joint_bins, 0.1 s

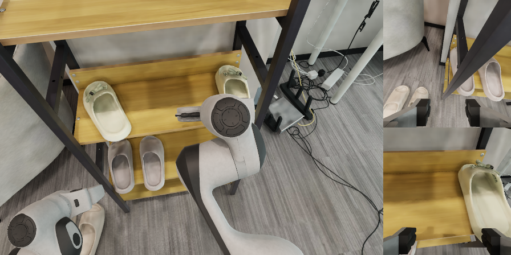R joints -11 -33 20 -99 0 106 61, 418 -130 766, 64 -9 -77, -11 -99 2, 77. L joints 8 -59 8 -152 -9 125 56, 337 327 516, 57 -11 -82, 5 -98 17, 40. Camera -1 7 1328, 55 -10 -83, -17 -98 0

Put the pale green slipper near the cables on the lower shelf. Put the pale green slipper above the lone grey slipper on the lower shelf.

126 137 127 138 127 126 126 255 129 130 120 141 128 119 118 130
